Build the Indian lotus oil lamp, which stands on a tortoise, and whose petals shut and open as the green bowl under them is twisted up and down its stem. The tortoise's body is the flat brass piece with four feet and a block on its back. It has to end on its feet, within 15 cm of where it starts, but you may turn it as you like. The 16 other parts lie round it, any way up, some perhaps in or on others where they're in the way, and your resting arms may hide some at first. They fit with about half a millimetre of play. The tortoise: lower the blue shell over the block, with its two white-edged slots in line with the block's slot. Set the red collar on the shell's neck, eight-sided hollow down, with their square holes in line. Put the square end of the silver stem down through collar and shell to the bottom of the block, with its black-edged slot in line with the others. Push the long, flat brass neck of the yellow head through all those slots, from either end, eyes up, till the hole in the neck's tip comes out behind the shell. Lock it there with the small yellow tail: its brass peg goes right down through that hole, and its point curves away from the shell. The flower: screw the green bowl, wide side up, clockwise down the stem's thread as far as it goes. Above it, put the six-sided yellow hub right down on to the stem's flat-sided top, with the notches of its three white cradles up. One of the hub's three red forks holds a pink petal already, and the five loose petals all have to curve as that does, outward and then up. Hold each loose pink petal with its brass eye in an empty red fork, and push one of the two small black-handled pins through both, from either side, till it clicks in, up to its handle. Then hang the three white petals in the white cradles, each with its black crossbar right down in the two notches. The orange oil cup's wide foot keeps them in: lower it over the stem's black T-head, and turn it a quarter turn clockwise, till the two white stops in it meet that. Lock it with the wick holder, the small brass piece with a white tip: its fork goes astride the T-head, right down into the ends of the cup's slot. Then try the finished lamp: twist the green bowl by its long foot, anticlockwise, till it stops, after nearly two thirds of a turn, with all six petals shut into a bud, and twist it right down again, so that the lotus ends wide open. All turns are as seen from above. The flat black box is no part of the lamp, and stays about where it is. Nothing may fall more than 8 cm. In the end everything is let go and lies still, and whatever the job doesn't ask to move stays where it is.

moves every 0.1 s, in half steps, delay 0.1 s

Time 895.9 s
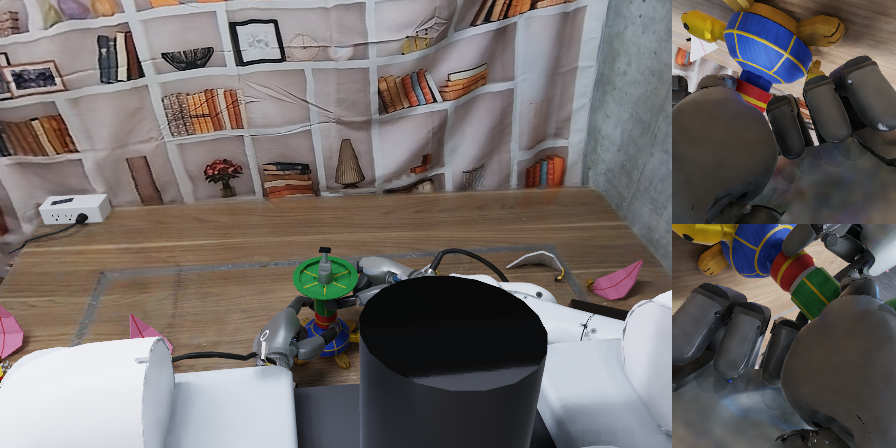C536 R500674432413545478510473404042e617625346 L498687432565551556436498576039e427643305

R502500500500520500490
R500498500500518500490
R500498502500518498490
R500500502500520500490
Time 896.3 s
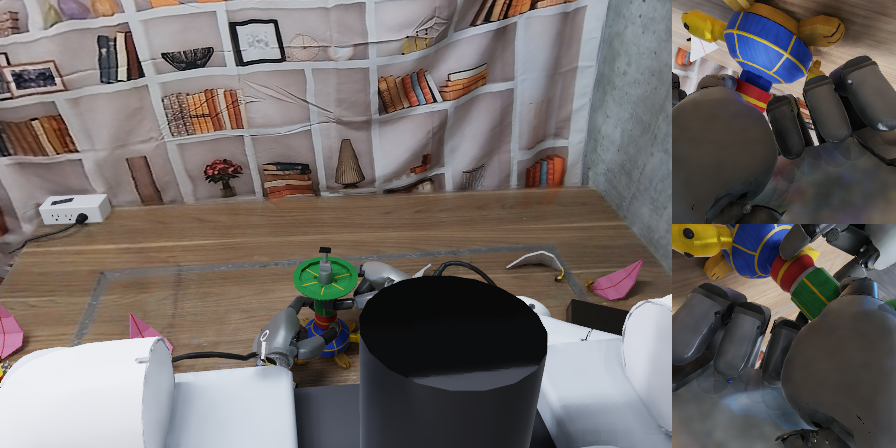C536 R500674432411545490496473404042e617627342 L498687432565551556436498576039e427643305

R500498502500520500490
R500500500500518500490
R500500500500518500490
R500500500500500500490
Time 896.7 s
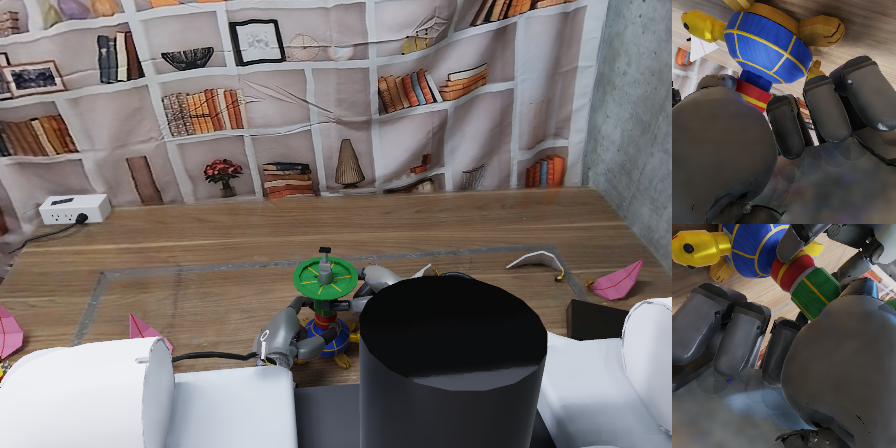C536 R500674432411545503484473405042e615630339 L498687432565551556436498576039e427643305

R500500500500500500490
hold
R500500498
hold
